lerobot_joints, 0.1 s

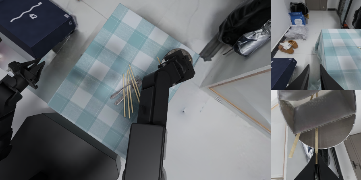R joints -89 15 108 -41 47 49 -18, 732 -253 207, 63 -24 -74, 50 85 15, 3. L joints 3 -5 2 120 6 -1 -54, 443 220 174, 93 -2 -36, -3 -100 0, 19. Camera 486 -180 936, 8 5 -100, 53 -85 0
{"right_j1.pos": -89.2, "right_j2.pos": 15.0, "right_j3.pos": 107.8, "right_j4.pos": -40.9, "right_j5.pos": 47.2, "right_j6.pos": 49.2, "right_j7.pos": -17.8, "right_grip.pos": 3, "left_j1.pos": 3.0, "left_j2.pos": -4.7, "left_j3.pos": 2.3, "left_j4.pos": 120.1, "left_j5.pos": 6.0, "left_j6.pos": -0.6, "left_j7.pos": -54.3, "left_grip.pos": 19}

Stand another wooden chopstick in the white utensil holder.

{"right_j1.pos": -89.3, "right_j2.pos": 14.3, "right_j3.pos": 107.4, "right_j4.pos": -40.3, "right_j5.pos": 47.0, "right_j6.pos": 49.0, "right_j7.pos": -17.9, "right_grip.pos": 0, "left_j1.pos": 3.0, "left_j2.pos": -4.7, "left_j3.pos": 2.3, "left_j4.pos": 120.1, "left_j5.pos": 6.0, "left_j6.pos": -0.6, "left_j7.pos": -54.3, "left_grip.pos": 20}
